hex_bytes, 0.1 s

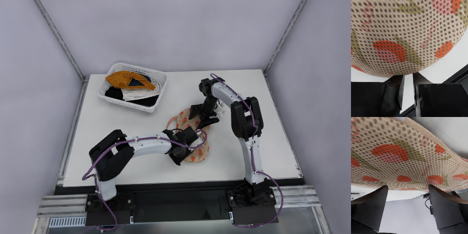R 91 904 529, -25 94 -24, 40 -13 -91, 75. L 7 935 339, 25 96 14, 58 -4 -81, 11. Camera 953, -1 85 53, 100 1 0

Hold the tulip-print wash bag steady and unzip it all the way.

7FB7FF7FC8008008002188108517FD83C80B72DFFF
